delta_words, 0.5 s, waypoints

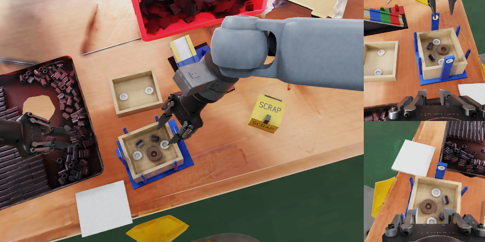R -39 680 221, -45 85 -25, -54 -4 84, 43. L -253 671 206, 57 81 14, 24 0 -97, 22. Camera 837, 0 94 35, 100 0 0

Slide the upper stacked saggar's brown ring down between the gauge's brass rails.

R left 22 down 66 near 6 tipaway 2 ccw 5 tipright 7 open 4 L left 14 up 6 near 35 tipaway 1 tipright 3 open 1
